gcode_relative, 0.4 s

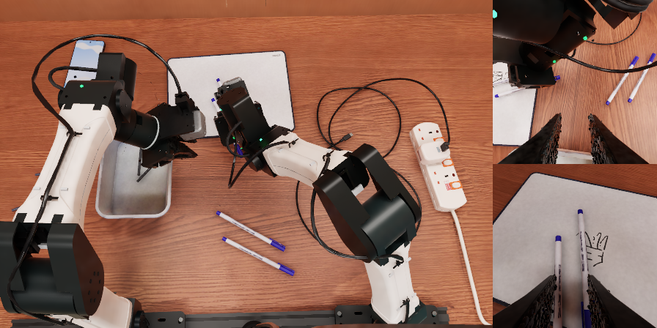R 457 49 51, 70 27 -67, 36 -93 1, 26. L 319 120 178, 3 -64 -77, -100 -7 2, 23. Camera 7 24 905, 35 -1 -93, -3 -100 0

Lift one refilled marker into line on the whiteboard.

T1 G91 G1 X-0.3 Y13.3 Z-12.1 A0.3 B0.0 C2.8 S22.7
T2 G91 G1 X0.0 Y0.0 Z0.0 A0.0 B0.0 C0.0 S24.1
